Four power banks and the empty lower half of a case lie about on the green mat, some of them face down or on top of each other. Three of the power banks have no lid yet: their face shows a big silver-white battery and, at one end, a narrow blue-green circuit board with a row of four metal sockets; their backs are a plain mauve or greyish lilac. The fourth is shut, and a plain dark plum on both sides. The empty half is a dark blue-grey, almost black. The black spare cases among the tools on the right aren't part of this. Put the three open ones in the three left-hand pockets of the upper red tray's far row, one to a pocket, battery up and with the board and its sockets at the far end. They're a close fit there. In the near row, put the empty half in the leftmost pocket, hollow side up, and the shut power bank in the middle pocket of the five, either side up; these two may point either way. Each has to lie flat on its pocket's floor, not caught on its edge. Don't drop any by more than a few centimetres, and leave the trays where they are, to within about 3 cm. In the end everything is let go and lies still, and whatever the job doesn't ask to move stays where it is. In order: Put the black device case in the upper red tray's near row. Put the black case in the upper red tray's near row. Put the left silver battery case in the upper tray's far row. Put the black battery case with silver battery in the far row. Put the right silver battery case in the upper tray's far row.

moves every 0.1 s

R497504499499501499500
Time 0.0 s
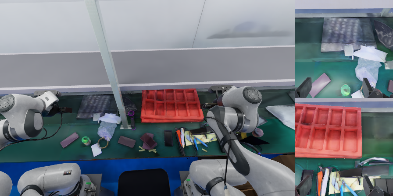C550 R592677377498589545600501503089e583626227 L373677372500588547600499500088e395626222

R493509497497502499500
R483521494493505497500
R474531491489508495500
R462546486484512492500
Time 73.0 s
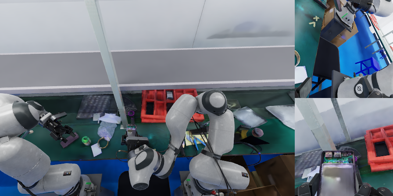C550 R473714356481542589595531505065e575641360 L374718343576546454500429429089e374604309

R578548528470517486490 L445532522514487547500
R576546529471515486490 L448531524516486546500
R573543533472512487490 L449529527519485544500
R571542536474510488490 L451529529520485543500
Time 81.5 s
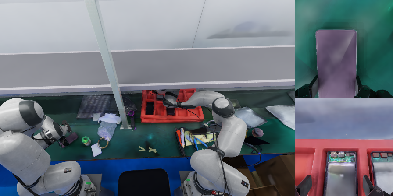C550 R527761479500584554600502496089e609672364 L335770361499600499567500426065e373607315

R508483434506487502500 L504427500500505496490
R510482417507488501500 L505410499500509494490
R508484404507491500500 L512400494500513492490
R506484396506493499500 L517396490500515491490
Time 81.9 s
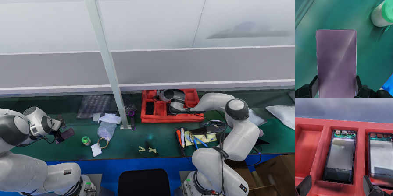C550 R528759459492582557600505507089e623665356 L336747361505600497559495420065e377600291

R504483394506496498500 L533405480498517490490
R504482396506498497500 L544415472497519489490
R502479399507500496500 L558430464496520489490
R499477402507501496500 L566441461496521490490
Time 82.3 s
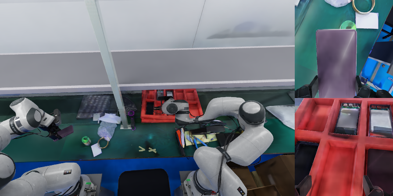C550 R527757429490581558599506510089e632656346 L350724354516598492543486411065e382601262

R486472407509501497500 L574450460495520487490
R475469413510501499500 L580455460494519484490
R461465422512500502500 L582458464491518476490e484515468
R451462429513500504500 L582460467488517469490e476505494
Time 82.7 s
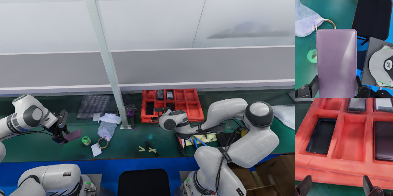C550 R519752402489579560599507509089e632649343 L375711342532593480521473406065e383607247

R444460436514499506500 L575465476483515463490
R439459440514498507500 L566468484480513459490
R436456443514497509500 L554473494477511457490
R436453445514496510500 L545478502474510457490
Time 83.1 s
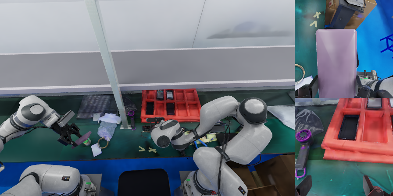C550 R502743381482573566598512513089e622646349 L398703333563567461493456411065e375605255

R437449446514496512500 L540482507472509458490
R438447447513496513500 L538485511471510458490
R438443449513495515500 L537487513471510459490
R439440451513495516500 L537490515471510459490
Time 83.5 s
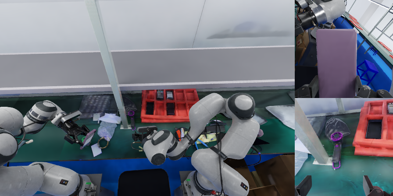C550 R483731363470563572595522521089e607644356 L413696331579522443461446426065e376600287

R440436452512494517500e448482508 L533493516472509462490
R441434452512493517500e448479504 L530496516474508464490
R441432453512493517500 L525499516478507469490
R441431455513493517500 L521499515481505474490
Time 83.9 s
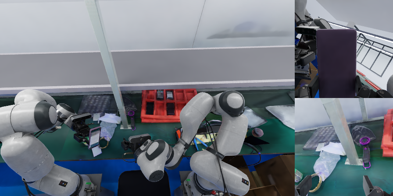C550 R466716346455552573589533532089e592640358 L424693331575480437437448442065e387608320

R440429455513493517500 L513499514486504481490
R439428455513492517500 L508498513490502486490
R442430459512492517500 L502497513494501491490
R445433464512493516500 L499496512497500494490
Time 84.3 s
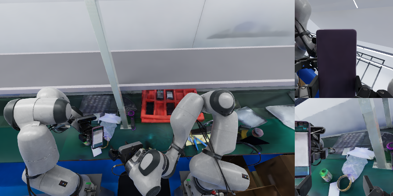C550 R450701330442540571580541543089e576636357 L427694332570465438429452448065e392615332

R450444477512495515500 L498496511498500496490
R453453488511496514500 L498496510498500497490
R463466500509498511500 L498497509498500498490
R471477508506500509500 L498497509
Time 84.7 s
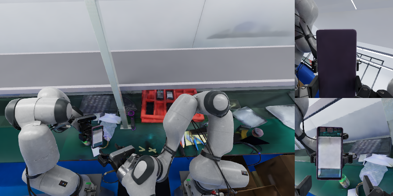C550 R439693324435530570575544550089e567632353 L427693333569464438429453448065e392616333

R481482510504500507500 L499499508
R486484508503500506500 L499500506
R489484504503499506500 L499501504
R490485502503499506500
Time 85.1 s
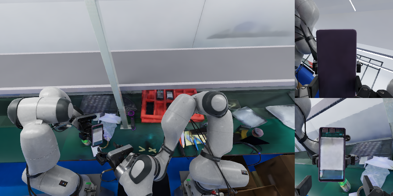C550 R437692326436528571575544550089e566631352 L426693334569462438428453449065e392617334

R491485501503499505500
R491485501503499505500e499498498
R492487501502499504500e500498498
R495491501501499503500
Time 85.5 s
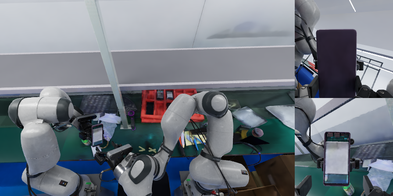C550 R435689326434525571573546551089e565631352 L426693335569462439428453449065e392618335

R497495501
hold
hold
hold
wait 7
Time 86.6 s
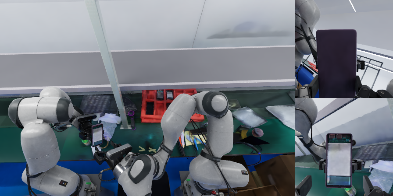C550 R435688326434524571572547551089e566630352 L426693335569462438428453449065e392617335

hold
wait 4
R500499501502501501500
R500498502504503503500
R498496507509507507500
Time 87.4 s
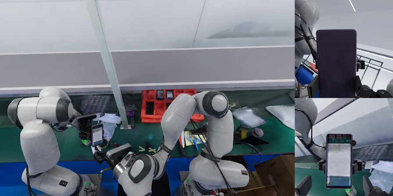C550 R435688327434522571571547552089e564630351 L426693335569462438428453448065e392617335

R496494512515511510500
R492491517520514514500e443494476
R487486519524516517500e432499472
R483486523522515516500
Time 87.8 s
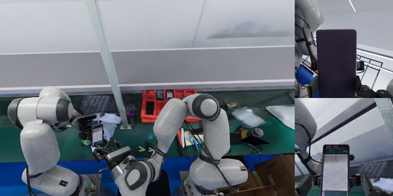C550 R433687333441501581572548551089e554629347 L426693334569462439428453449065e392617335

R480489526519513514500
R481492524514509509500
R484495522509507506500e476511494
R489498516506504503500e485510500
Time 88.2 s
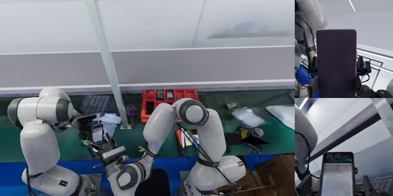C550 R426684340448486584571549551089e543631342 L426693334569462438428453449065e392617334

R493502511503503501500
R497506505502503500500
R499509500
R500510497
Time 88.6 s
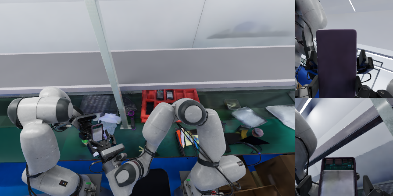C550 R425683343450483585570549552089e543631343 L426693334569462438428453448065e392617334

R500510496
R501510496
R501510497
R501509498
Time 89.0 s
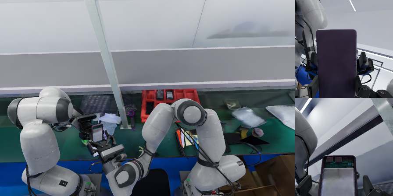C550 R425684342450483585571549552089e542632342 L426693334569462438428453448065e392617334

R501507498
R501504500
hold
hold
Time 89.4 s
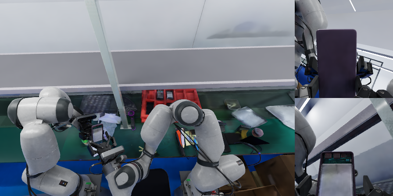C550 R425686342451483586571549550089e540634343 L426693334569462438428453448065e392617334

hold
hold
hold
hold
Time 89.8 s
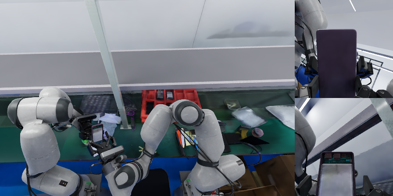C550 R425686342451483586572548550089e540634343 L426693334569462438428453449065e392617334

R500499500500499499460
R500499500500499500460
R501499500500499500460
R501499500500499500460
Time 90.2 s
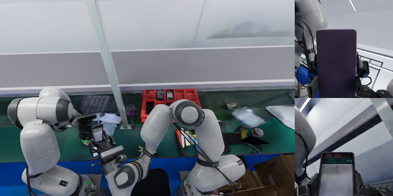C550 R425685342451483585572548551066e540634343 L426693334569462438428453448065e392617334

R501500500500500500460
R501500500499500499460
R501500500499500499460
R501500500499500499460
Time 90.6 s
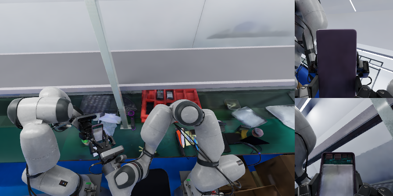C550 R425685342451483585572548551065e540634343 L426693334569462438428453448065e392617334

hold
hold
hold
hold
